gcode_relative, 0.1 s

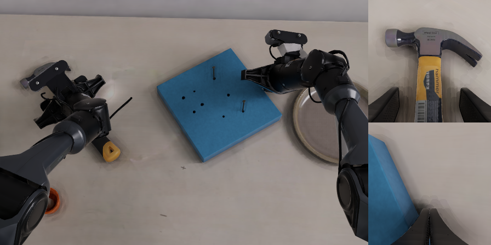R 558 -193 20, 35 32 -88, 8 -95 -31, 0. L 523 254 15, 55 50 -67, 66 -75 -2, 60. Camera 86 -24 886, 39 1 -92, 1 -100 0

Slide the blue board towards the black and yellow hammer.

T1 G91 G1 X-6.2 Y10.2 Z0.5
T2 G91 G1 X0.0 Y0.0 Z0.0 A0.0 B0.0 C0.0 S59.9
